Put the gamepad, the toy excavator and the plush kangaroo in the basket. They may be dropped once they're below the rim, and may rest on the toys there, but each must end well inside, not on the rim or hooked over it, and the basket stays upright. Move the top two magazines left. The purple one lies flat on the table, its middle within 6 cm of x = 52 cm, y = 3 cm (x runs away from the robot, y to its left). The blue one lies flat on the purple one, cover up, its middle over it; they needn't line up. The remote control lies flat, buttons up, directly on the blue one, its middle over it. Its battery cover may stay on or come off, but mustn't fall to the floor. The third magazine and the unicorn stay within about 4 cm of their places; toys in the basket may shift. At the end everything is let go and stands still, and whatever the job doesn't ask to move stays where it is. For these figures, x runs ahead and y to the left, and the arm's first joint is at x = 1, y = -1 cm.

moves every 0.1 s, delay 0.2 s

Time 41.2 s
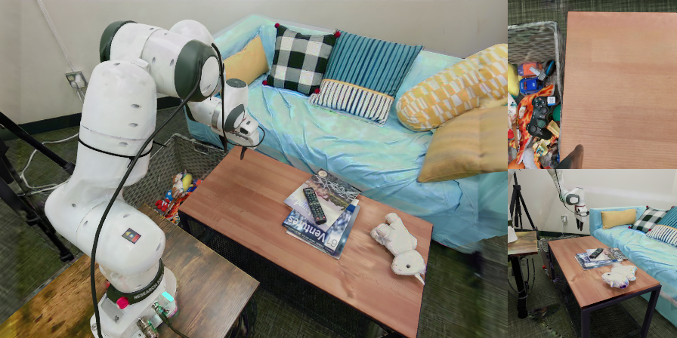C547 R487700449495600503586506450079e463557366

R574493459503507503500
R573493460503507503500
R574493463503507504500
R575495465503507504500
R577497467503507504500
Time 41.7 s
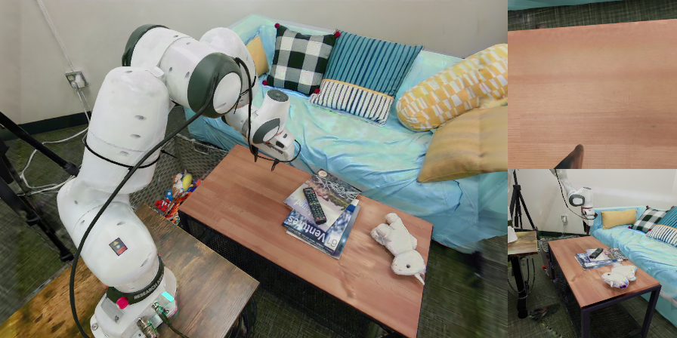C547 R518698433493600506582509443079e475557357

R578500469503507504500
R579502469502507504500
R581504470502507504500
R582505470502507504500
R582509471503506504500
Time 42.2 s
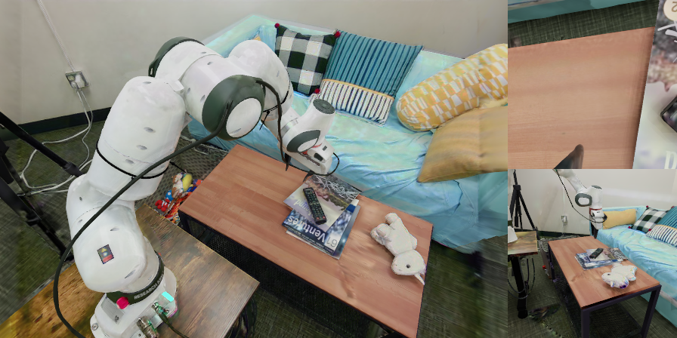C547 R548696418491599509577513438079e486561350

R582512472503506503500
R575515475503504503500
R568517479503503502500
R553517487502502502500
R542515493
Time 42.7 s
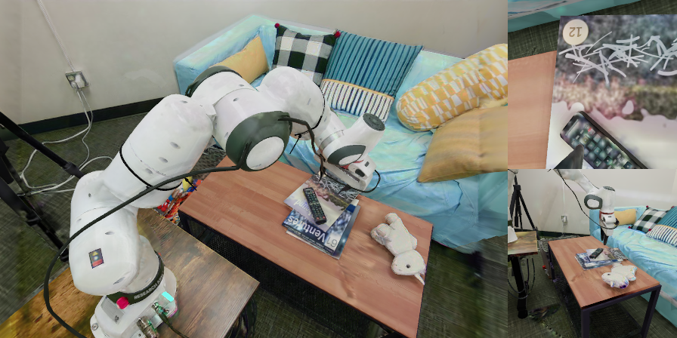C547 R577698404488599510573515433079e498572345

R526511499
R516506503
R508503503
R505500502
R503499502
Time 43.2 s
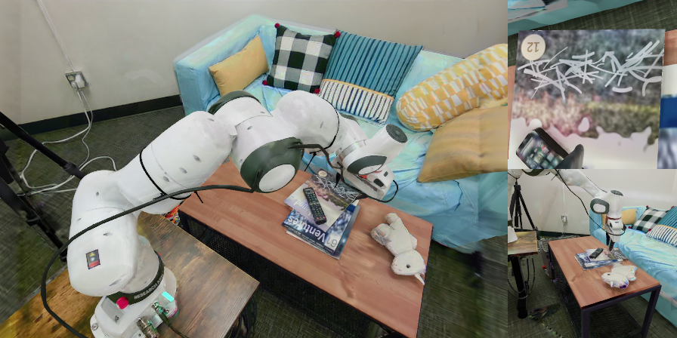C547 R589702401487599511572517433079e504583344

R502500501
hold
hold
hold
hold
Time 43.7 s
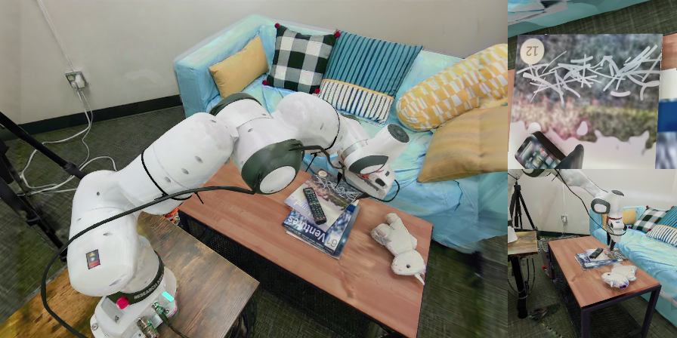C547 R590702401487598511572517433079e504584344

hold
hold
hold
hold
R500506500
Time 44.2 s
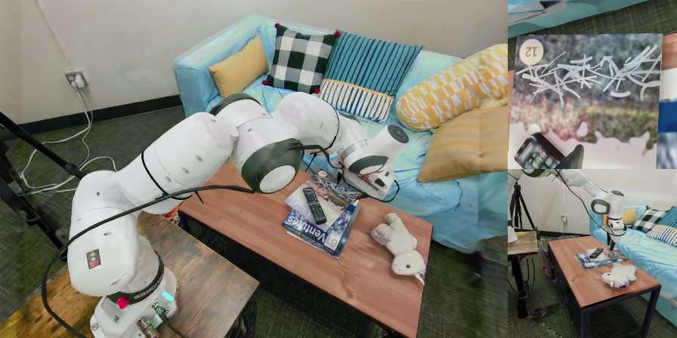C547 R590703401487598512572517433079e504585345

R499512500
R499523500
R501533500
R503536501
R505536502
R506529503501501497500
R506522504501501497500
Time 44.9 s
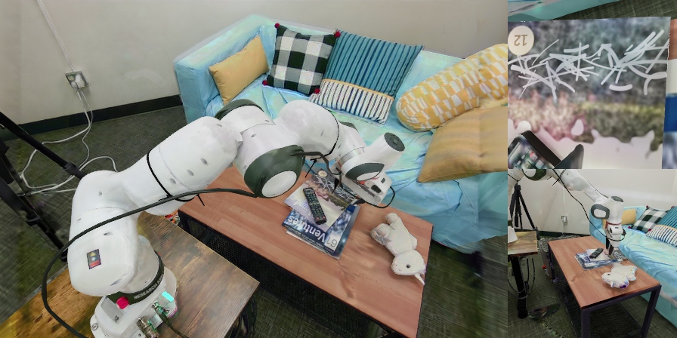C547 R588711400485598511572518433079e505589345

R507515504501501497500
R506511504501501497500
R506509503501501497500
R506509503
R505507503
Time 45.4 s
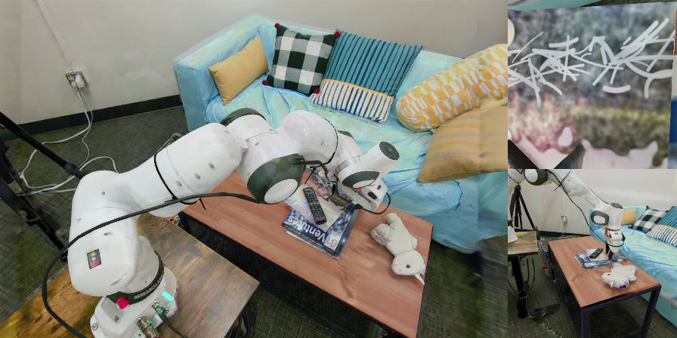C547 R588718400485598511572518432079e507595346

R505506503
R505505502
R504505502
R504505502
R504505502
R504505502
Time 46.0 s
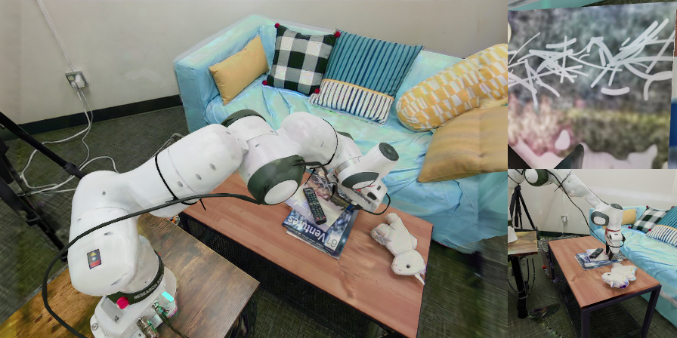C547 R589719400486598511572518432079e507595346

R503505502
R502505501
R501505501
R500505500
R500504500
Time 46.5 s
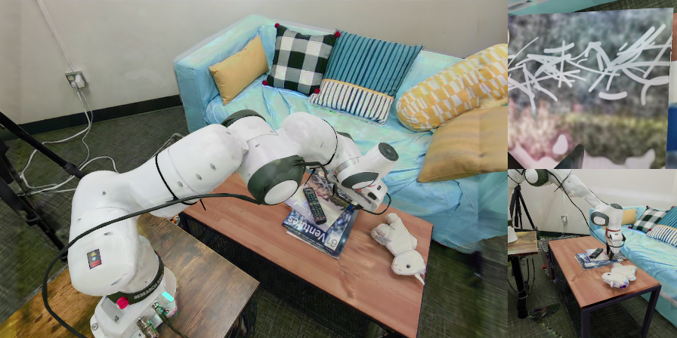C547 R590719401487599512572517432079e507596346

R500504500
R500504500
R499504500
R499504500
R499504500
R499504500
R499502500
R498500501
R498498501
R497496501
R497496501
R496496500
R496496500
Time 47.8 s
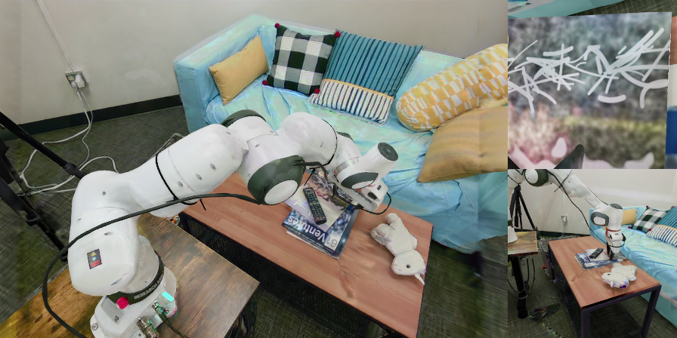C547 R590719401488599512572517432079e507596346

R496496500
R496496500
R496496500
R496496500
R496496500
R496496500
R496496500
R496496499
R497496498
R498496498
R499496498
R500496498
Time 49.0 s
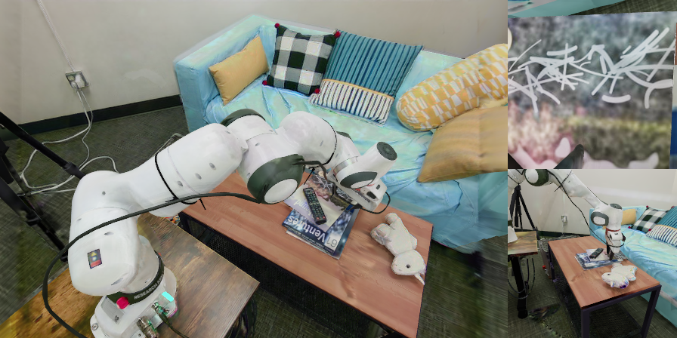C547 R590719402488599512572517433079e507595347

R500498499
hold
hold
hold
hold
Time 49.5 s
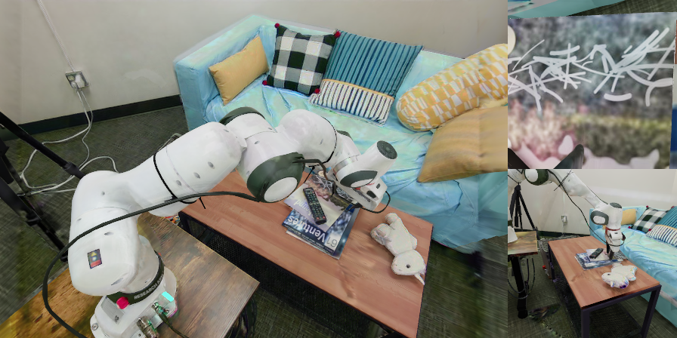C547 R589718402488599512572517432079e506594346

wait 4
R499501501
R498501502
R496502504
R494503506
R492503508500499500500
R491502510
R490501513500497500500
R489501515500495499500
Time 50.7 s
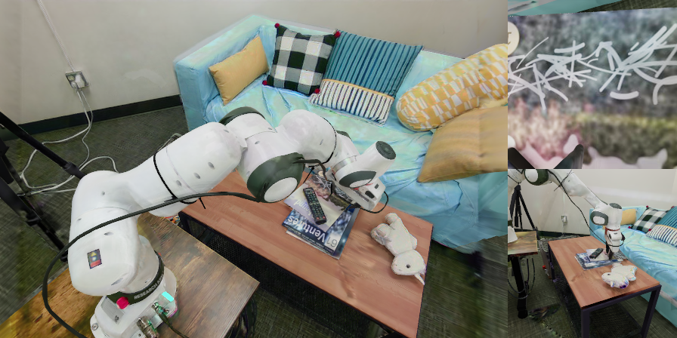C547 R588719403487598512571518432079e506594347

R485500518500493499500
R482500520499491499500
R479500521499488499500
R478500520499487498500
R477500519499486498500
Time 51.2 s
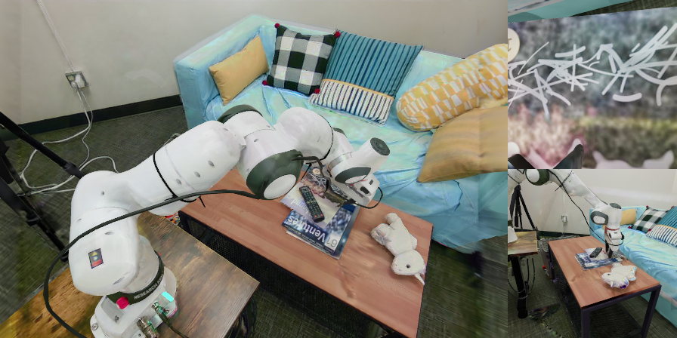C547 R583719408485598512574519435080e505594348

R476501517499485498500
R476501516499484498500
R476500515499484498500
R477501513499485498500
R477501512499485498500
